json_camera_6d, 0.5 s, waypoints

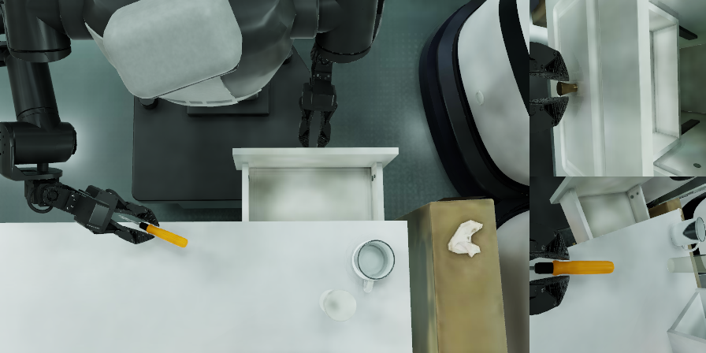R -238 112 1343, 69 35 64, -39 92 -9, 20. L 119 -72 1586, -7 85 52, -100 -8 1, 19. Camera 1426, 0 -15 -99
{"right": {"position": [-0.238, 0.112, 1.343], "rotation": [0.617, 0.186, -0.765, -0.386, 0.918, -0.088], "gripper": 0.020}, "left": {"position": [0.119, -0.072, 1.586], "rotation": [-0.048, 0.516, -0.855, -0.996, -0.085, 0.005], "gripper": 0.019}}

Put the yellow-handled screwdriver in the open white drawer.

{"right": {"position": [-0.018, 0.050, 1.403], "rotation": [0.647, -0.025, -0.762, -0.092, 0.990, -0.111], "gripper": 0.000}, "left": {"position": [0.119, -0.072, 1.586], "rotation": [-0.049, 0.516, -0.855, -0.996, -0.084, 0.006], "gripper": 0.000}}
